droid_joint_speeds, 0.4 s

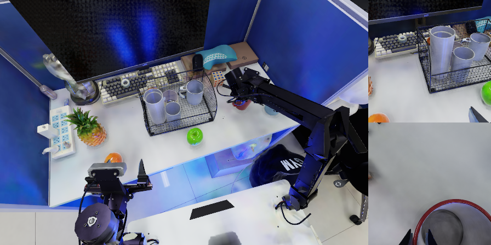R joints 17 113 91 -40 34 49, 482 -259 119, 50 -44 -75, -65 -76 0, 10. L joints -17 24 41 -34 -4 -1, 227 252 278, 93 -21 -31, -21 -98 1, 87. Camera 67 120 773, 44 -11 -89, -24 -97 0

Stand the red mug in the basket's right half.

[0.18, -0.19, 0.09, -0.36, 0.02, 0.07, 1.00, 0.00, 0.00, 0.00, 0.00, 0.00, 0.00, 0.00]
